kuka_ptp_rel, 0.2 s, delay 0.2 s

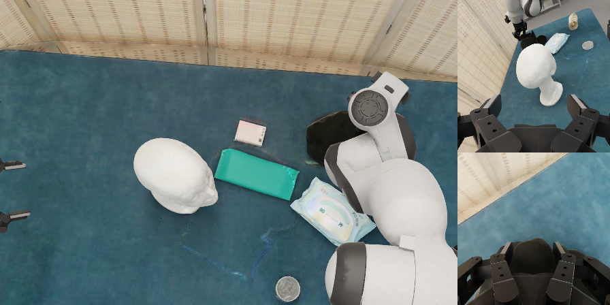R joints 6 24 -11 -121 -32 163 15, 653 -302 122, 34 -24 -91, -56 -83 1, 52. L joints -11 -42 62 -141 -22 100 94, 317 417 365, 36 -79 -49, -90 -15 -42, 85. Camera 138 -1 1377, 28 3 -96, 12 -99 0

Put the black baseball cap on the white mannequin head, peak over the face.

R: PTP_REL {A1 -0.03, A2 0.06, A3 0.03, A4 0.01, A5 0.00, A6 0.00, A7 0.00}
R: GRIP(13.9)
